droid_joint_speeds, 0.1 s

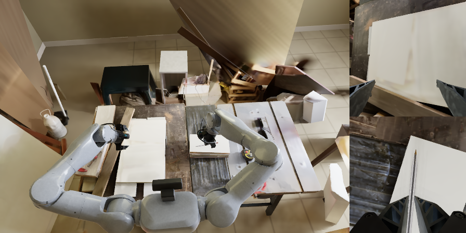R joints 37 -39 -48 -96 38 15 67, 404 -222 120, -4 17 -98, 98 21 0, 6. L joints -64 -26 65 -111 -42 16 -48, 435 232 195, 38 -32 -87, -91 3 -41, 81. Camera -184 -30 1271, 57 -2 -82, -6 -100 -2

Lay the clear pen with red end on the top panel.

[-0.10, -0.01, -0.02, 0.36, 0.14, 0.21, -0.02, 1.00, 0.00, 0.00, 0.00, 0.00, 0.00, 0.00, 0.00, 0.00]
